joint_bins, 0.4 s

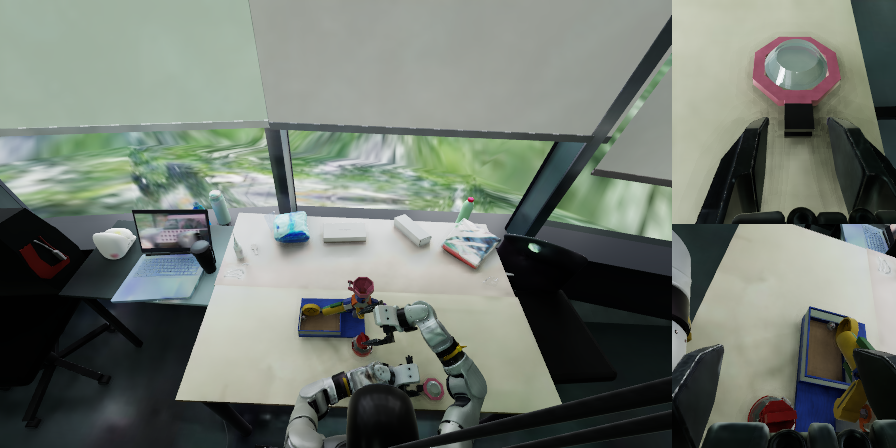R joints -75 -47 35 7 35 27 73, 306 7 225, -2 85 -52, 96 17 24, 74. L joints -53 8 -58 12 -27 36 -26, 224 -167 20, 1 -82 -57, -100 -2 1, 32. Camera -73 66 1016, 70 4 -71, 6 -100 0

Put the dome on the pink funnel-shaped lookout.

128 128 128 128 128 128 128 228 127 122 126 140 130 122 128 100
